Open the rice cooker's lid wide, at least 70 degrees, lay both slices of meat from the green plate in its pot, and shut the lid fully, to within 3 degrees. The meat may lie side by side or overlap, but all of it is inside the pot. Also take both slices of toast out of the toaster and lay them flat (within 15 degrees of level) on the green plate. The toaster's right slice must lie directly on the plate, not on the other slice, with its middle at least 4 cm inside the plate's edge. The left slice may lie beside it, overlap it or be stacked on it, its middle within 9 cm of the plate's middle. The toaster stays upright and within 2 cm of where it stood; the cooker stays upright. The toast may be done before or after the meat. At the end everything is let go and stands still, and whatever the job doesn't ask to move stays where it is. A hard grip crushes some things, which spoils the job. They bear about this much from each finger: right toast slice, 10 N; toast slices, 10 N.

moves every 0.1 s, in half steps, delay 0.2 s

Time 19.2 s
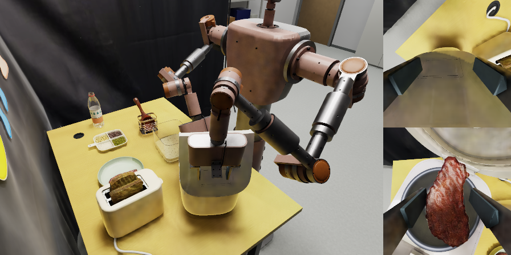C535 R518663420525585454412500452063e482630528 L518636382500598520400500498078e581615367

hold
hold
R509514505
R514530511503500502500
R516552512
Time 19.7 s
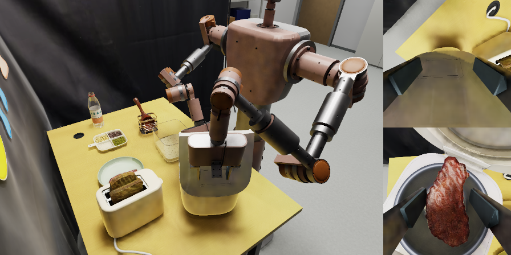C535 R520665420525585454413500451063e483631529 L518636382500598520400500498078e581615367

R514568511503500502500
R509576507
R503578502
R500576500e532542517
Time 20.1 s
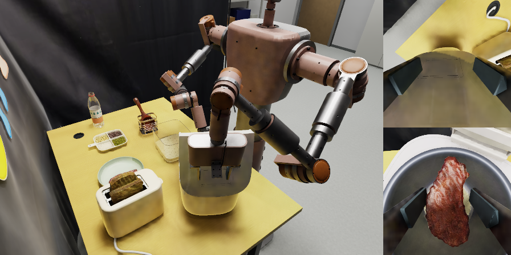C535 R523678422524586456412500452063e486637532 L518636382500598520400500498078e581615367

R502572501e533538516
R502552501
R503532500
R503516500500500500515
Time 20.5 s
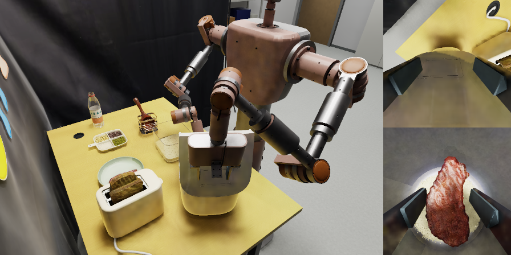C535 R522693423524587456412500452063e490643534 L518636382500598520400500498078e581615367

R502504501500500500515
R500500500500498500505
hold
hold
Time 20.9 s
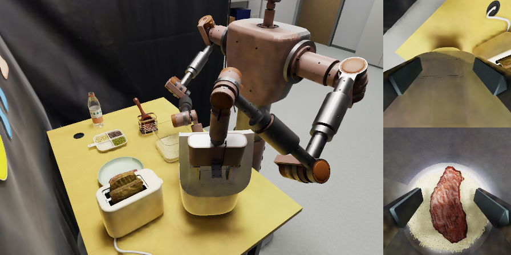C535 R522695422524587456412500452077e490644535 L518636382500598520400500498078e581615367

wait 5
R499468502
R498438503
R495400503
R495376506e480462480
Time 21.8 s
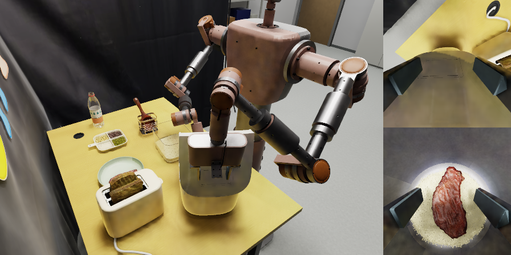C535 R522691423524587457413500451077e489643534 L518636382500598520400500498078e581615367

R479374511498506499500e480464484
R461380518498514499500
R423428531501530498500
R385476542503544500500
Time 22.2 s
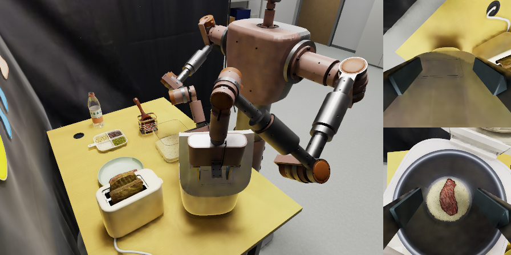C535 R520667425524587456411501454077e484637532 L518636382500598520400500498078e581615367

R372502550504548501500
R375506549506550499500e478528544
R372508550506550499500e484528540
R376506548504550498500
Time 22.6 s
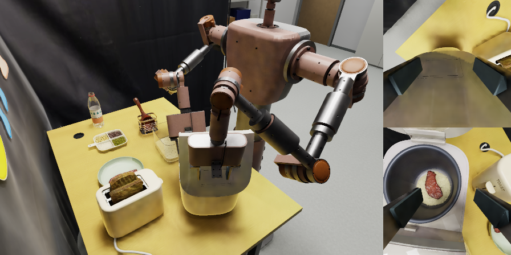C535 R493661435507588453401502490077e475637539 L518636382500598520400500498078e581615367

R375508549504550498500
R374508551504548498500
R375506552504548498500
R375506552504550498500e490506520
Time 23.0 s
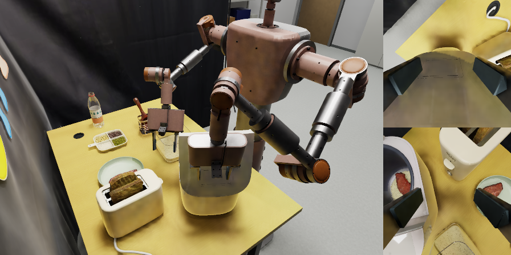C535 R467663446492590456404504527077e471640546 L518636382500598520400500498078e581615367

R375512549506552499500e497506510
R377520546504554498500
R392550525504554498500
R403578508507556498500
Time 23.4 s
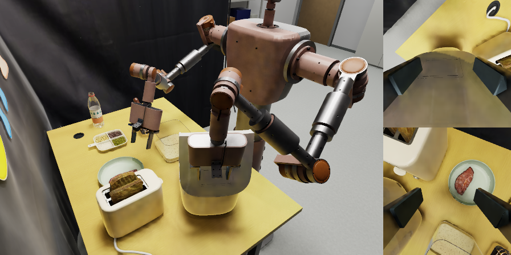C535 R442666456477591466421504562077e469641549 L518636382500598520400500498078e581615367

R438604485507548498500
R473616463506540499500
R490600464504530498500e545492446
R494576472504520498500
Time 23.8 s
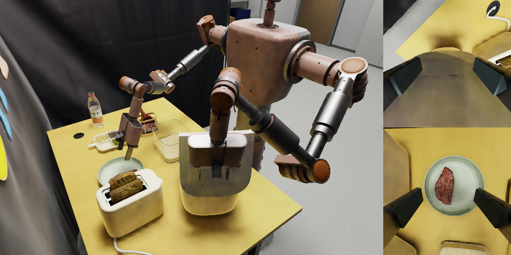C535 R426686453468592479451503587077e472640546 L518636382500598520400500498078e581615367

R500540484501510498500
R501510496
hold
hold
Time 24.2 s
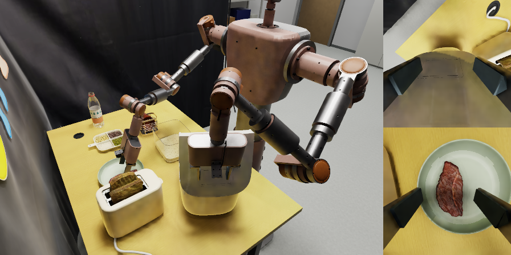C535 R426696450467593484458501591077e477638539 L518636382500598520400500498078e581615367

hold
R490522497
R478544493
R478552496503500500500
R481552498
R491544498
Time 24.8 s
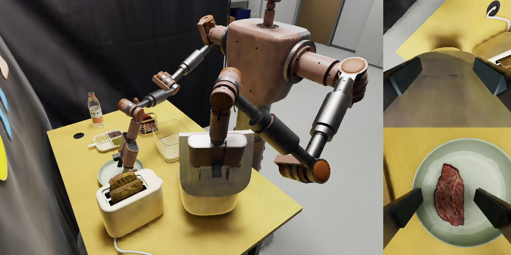C535 R422703449467593484459501591077e477637538 L518636382500598520400500498078e581615367

R498538499
R501524498
R502514501
R500506500500500500494
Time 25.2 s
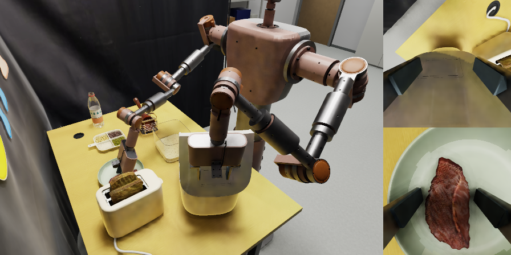C535 R421710449467593485459500591077e478636536 L518636382500598520400500498078e581615367

R502502501500500500494
R500500500500500500488
R500502500500500500488
R500500500500500500488
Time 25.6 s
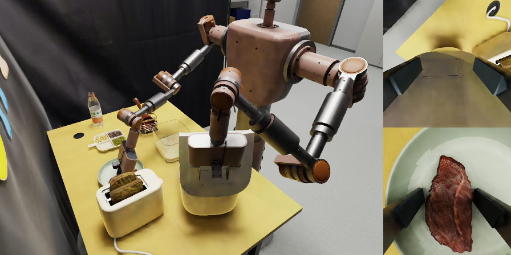C535 R421710448466593484459501591068e478636536 L518636382500598520400500498078e581615367

R502502501500500500494
R500500500500500500494
R500500500500500500494
R500500500500500500504
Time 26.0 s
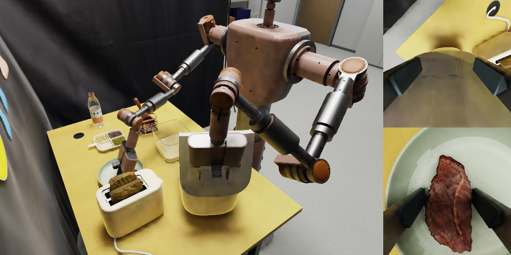C535 R421710448466593484459501591067e478636536 L518636382500598520400500498078e581615367

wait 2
R502484501
R504466501500496500500
R513424500499488502500
R522388502497482500500
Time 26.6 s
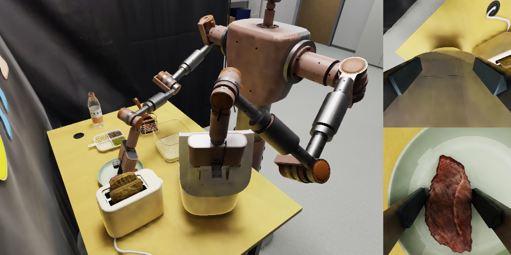C535 R422708449467593484458500591067e478636537 L518636382500598520400500498078e581615367

R526374500497478500500
R523374500496478502500
R528376499496476502500
R535378497496474502500
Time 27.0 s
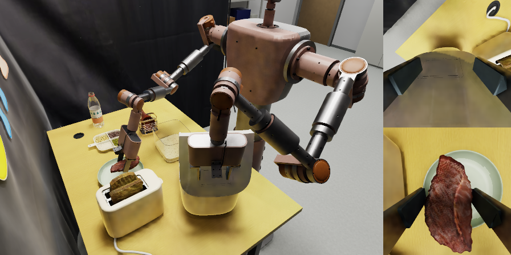C535 R427684449469593478444501583067e474636540 L518636382500598520400500498078e581615367

R560392488496466502500
R580406482494458501500
R599438474494450501500e520508488
R614464468493446502500e531516486
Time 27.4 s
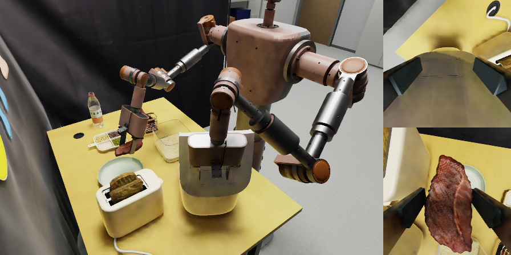C535 R439661447475592469425502566067e472634540 L518636382500598520400500498078e581615367

R624484462494448501500
R624496462494448501500
R625500463494446501500
R624500465494446501500
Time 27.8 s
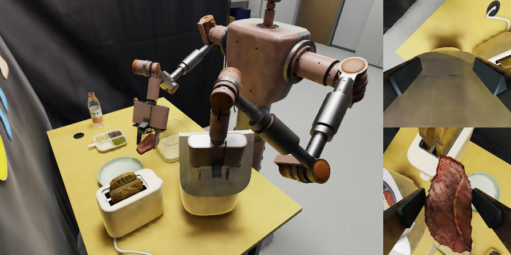C535 R463656440489590458405503531067e477636538 L518636382500598520400500498078e581615367

R624500465494448501500
R625500463496448502500
R625500463496446502500
R624500465494446501500
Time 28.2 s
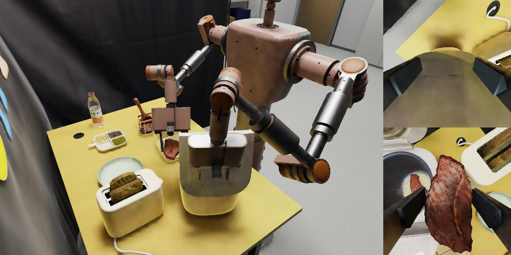C535 R489656432506588454401502490067e482637534 L518636382500598520400500498078e581615367

R621510465496452499500
R618522466497458500500
R581542477500476503500
R544556486500494503500
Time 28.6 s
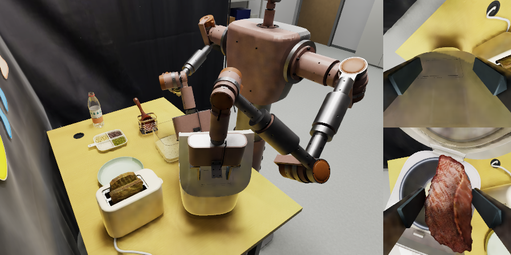C535 R516658425524586456411501455067e485634530 L518636382500598520400500498078e581615367

R519536495
R504512501
hold
hold
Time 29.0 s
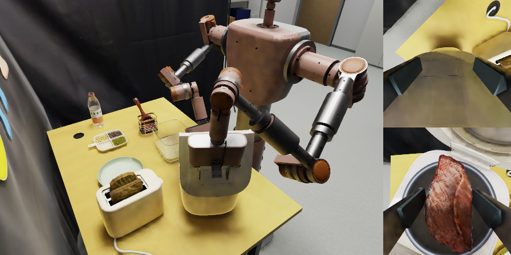C535 R522665423524587457412500452067e482630529 L518636382500598520400500498078e581615367

hold
R498520499
R497540500
R499566502
R499584502e536554518
R500590503e544556519
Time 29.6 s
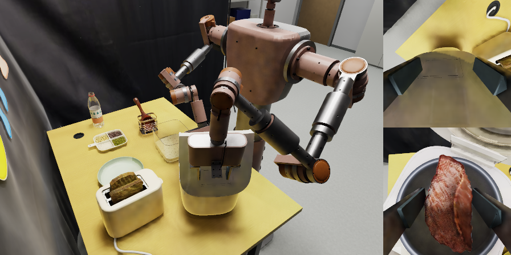C535 R522672422525586456412500452067e484634531 L518636382500598520400500498078e581615367

R503588502
R503564502
R500542503
R502520501502500501514
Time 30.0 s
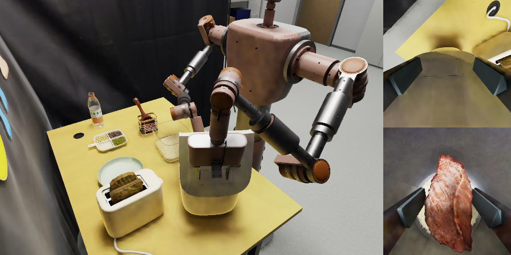C535 R522689423525587456412501452067e489642534 L518636382500598520400500498078e581615367

R500506500502500501511
hold
hold
hold
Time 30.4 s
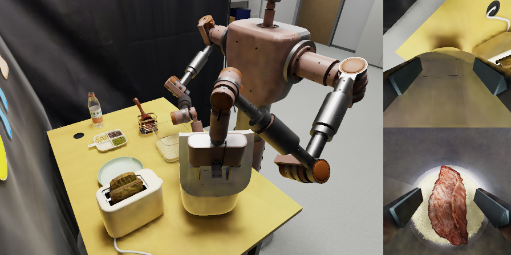C535 R521692423524587457412501452078e489643534 L518636382500598520400500498078e581615367

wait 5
R500470503
R499442504
R495406503
R493380505
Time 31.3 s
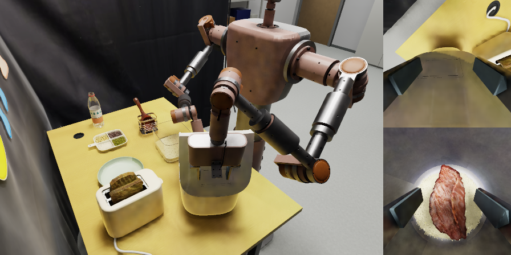C535 R521687424524587457412500452078e488641533 L518636382500598520400500498078e581615367

R487374510497500500500e481462482
R479376514496502499500e481468488
R444412532490512497500 L497504526502502501500e489516517
R410450554484518498500 L496508548502504501500e482524526
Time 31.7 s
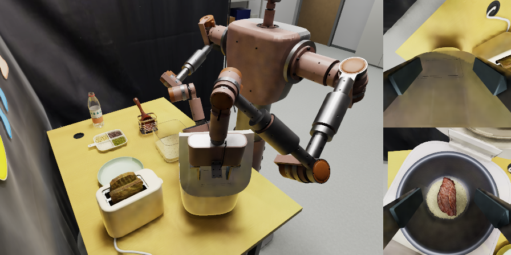C535 R519662426524587457412501452078e482636533 L518636382500598520400500498078e580616368

R393480566484522498500 L493504571502524501500
R388490565485524496500 L493500586502542501500
R382496557482528496460e478560592 L493506593500546500500
R379496547478530496460e494562592 L495516598500548500500
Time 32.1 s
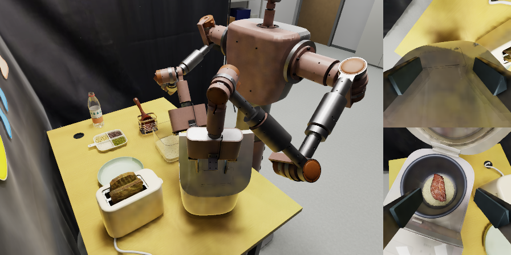C535 R499654438518581444406498466078e474642546 L517637394502598520401500511078e576618373

R377500531475536493474 L496530593500546500500
R372502514471542492490 L496544586501544498500
R376506497471546492500 L496554576501540498500
R380506485471546492500 L498558567500538500500
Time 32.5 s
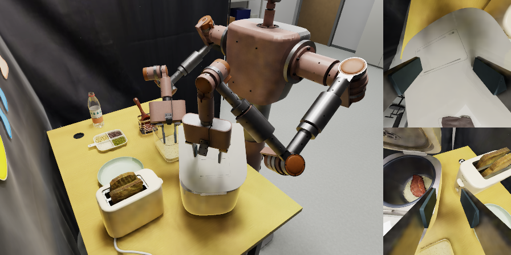C535 R474653444504568426400498492034e473652562 L515643412509598518410500543078e570621380

R406508462472542493500 L499558553500534500500
R430510443474538495500e555528482 L500554543501530498500
R472508435482522496500 L500552536501526498500
R509510436492510497500 L500552533500526500500
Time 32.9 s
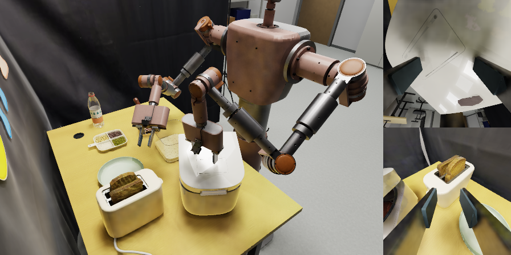C535 R452654436481551416403505524033e479659567 L515654423513598515424500565078e568626385

R522508443 L500538520500514500500e504506501
R529504449 L502524507e505502494
R530502452 L502516501
R527502453e494480472 L500512500
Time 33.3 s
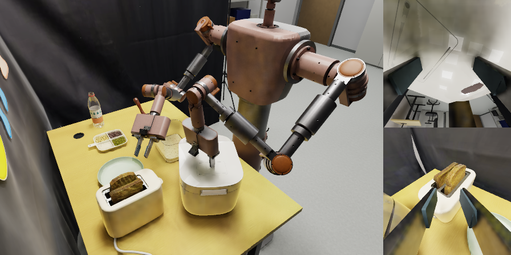C535 R455656424478549415405507529033e485659559 L514662428514598514432499573078e568628387

R528504451e488478473 L500508500
R527504453 L501504498
R518502474
R506500492
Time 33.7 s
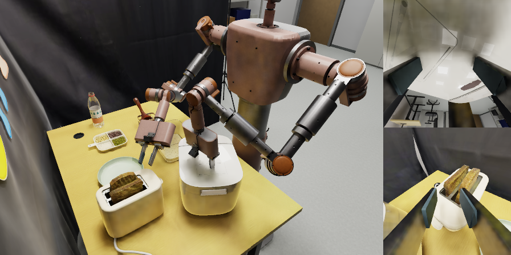C535 R460657415478549415405507529033e486656553 L514663429514598515432499573078e568629387

hold
hold
hold
L501480498
L502456497
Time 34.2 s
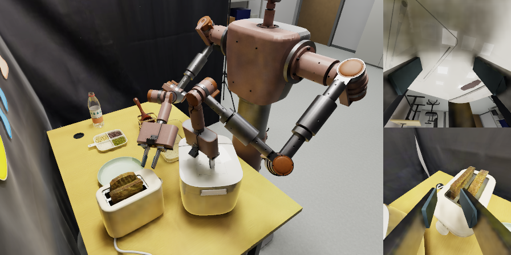C535 R462657413478548415404507529033e487655551 L514663429514598515432499573078e568628386

R490506503501522498500 L522450469
R482512504502544497500e532498472 L540450440
R485512503503548500500e532490462 L551458418
R485510503506546502500 L555464411
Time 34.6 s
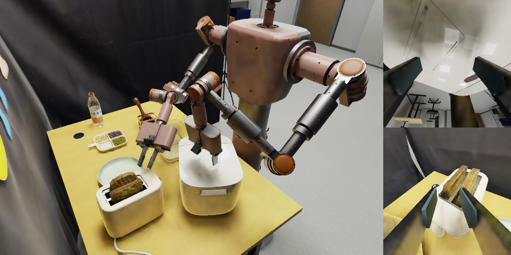C535 R458659414465550421412510546033e490655548 L519655422515598514432500573078e571625382

R483510502506548499500 L557464410
R483514499506548499500 L557464410
R480516490504534501500e447432454 L547472427e552476447
R470514484505520507500 L537478443e543478458
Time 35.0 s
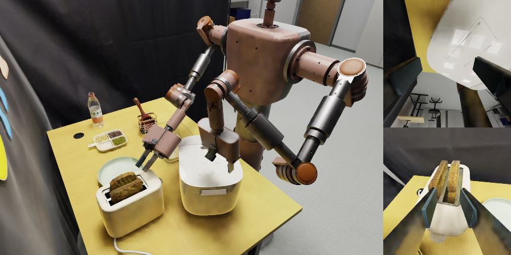C535 R455662415442553438431510572033e496651540 L529648406515598515432500573078e579623372

R468516483503508502500 L519488469
R468518480 L505496491
R472520478
R472524481
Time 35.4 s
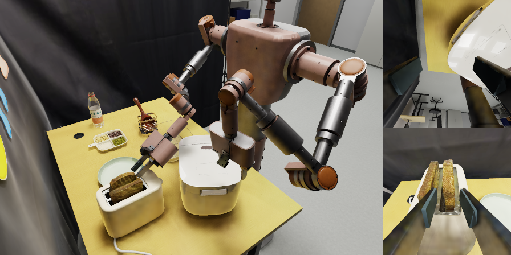C535 R449666411434553447441508580033e486637532 L536644396515598514431500573078e586620365

R483510489500500503473
R491500498502500504473
R498498499502500501493e494490498
hold
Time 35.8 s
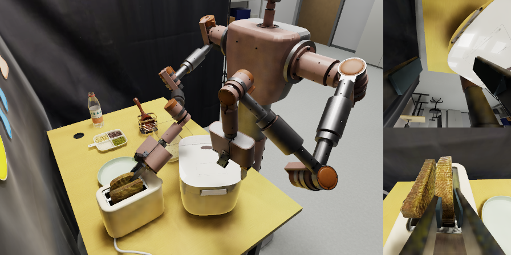C535 R445669409434553447441507581006e481631530 L536644396515598514431500573078e586620365

hold
Re506508502
Re506508502
Re504506501
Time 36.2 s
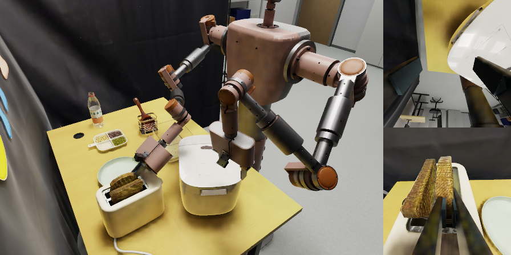C535 R445668409434553447441507581005e480630529 L536644396515598514431500573078e586620365

Re504506501
Re506508502
Re506508502
Re506508502
R499488502
R499476502
R499454502e507508501
R499438502e513510500
R500434503
R499432502
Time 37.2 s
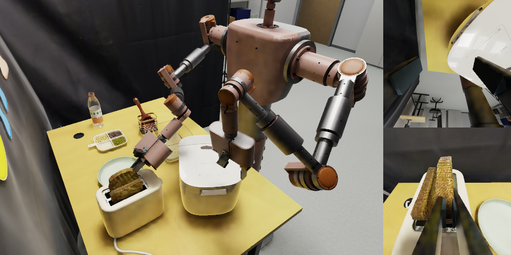C535 R444660409433553448441506581005e480629529 L536644396515598514431500573078e586620365

R500428500e503490492
R498428503e505490491
R499458502
R501486498
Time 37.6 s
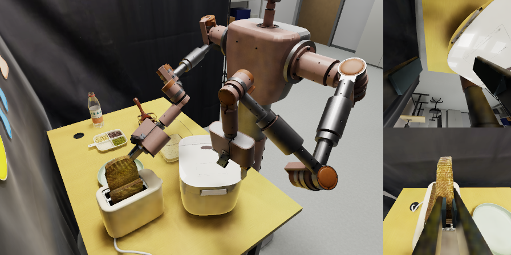C535 R444646410433553448442506581005e480627528 L536644396515598514431500573078e586620365

hold
hold
hold
R487498526498500496500
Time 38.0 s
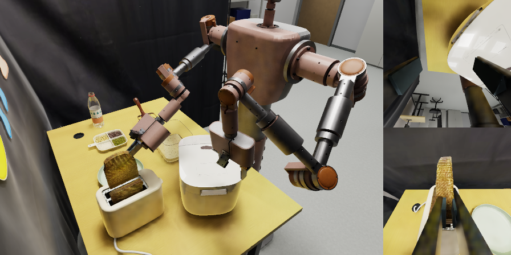C535 R444644410433553448442507581005e478627529 L536644396515598514431500573078e586620365

R475496551496500492500
R457500581494498478500
R444504601492496468500e462564584
R441512598489498456500e476564583
R447522588485498445500
